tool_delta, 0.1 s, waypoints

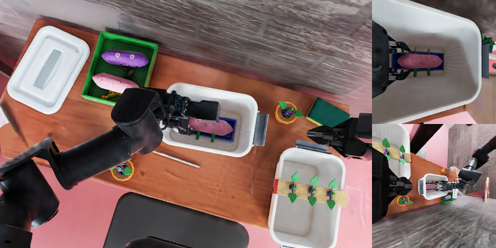R 294 825 117, -72 67 18, 23 -1 97, 0. L 14 1008 183, 37 93 -7, -19 1 -98, 42. Camera 1049, 0 99 17, 100 0 0

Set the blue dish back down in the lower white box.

R500500500500500501500 L500500500500499500458
